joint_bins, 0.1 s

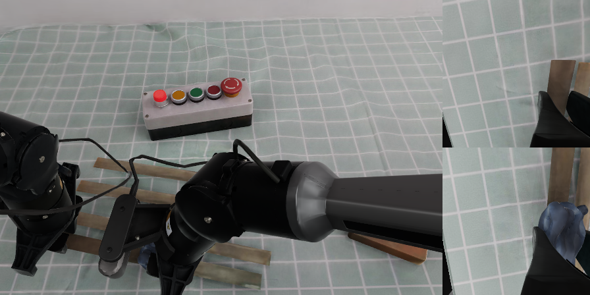R joints 59 112 -76 10 36 -27, 203 119 47, 6 39 -92, 98 -18 -2, 30. L joints -15 84 -45 11 55 -99, 235 261 58, 2 17 -99, 98 -18 -1, 21. Camera 30 31 517, 60 2 -80, -2 -100 -3

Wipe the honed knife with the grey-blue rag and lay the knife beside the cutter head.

128 132 127 128 125 128 63 128 128 128 128 128 128 0
